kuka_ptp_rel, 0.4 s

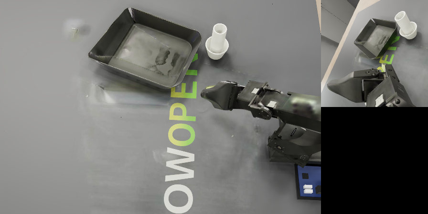R joints 33 -35 68 -1 -49, 65 107 61, 47 71 -52, 33 -69 -64, 76. Camera -215 148 557, 45 3 -89, 5 -100 -1

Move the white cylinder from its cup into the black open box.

PTP_REL {A1 19.45, A2 11.85, A3 -5.57, A4 -6.71, A5 21.17}
